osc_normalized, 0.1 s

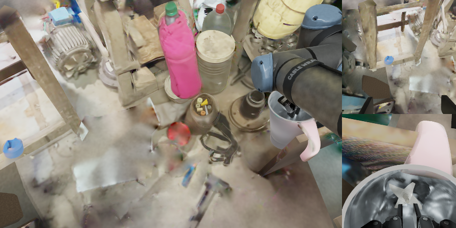R 362 -459 299, -29 2 -96, -13 99 6, 17. L 380 288 689, 50 1 -86, -2 -100 -2, 88. Camera 151 18 1109, 39 -16 -91, -39 -92 0

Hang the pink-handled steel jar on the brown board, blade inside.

[0.044, -0.002, 0.148, 0.000, 0.000, 0.000, 0.60, 0.000, 0.000, 0.000, 0.000, 0.000, 0.000, -1.00]
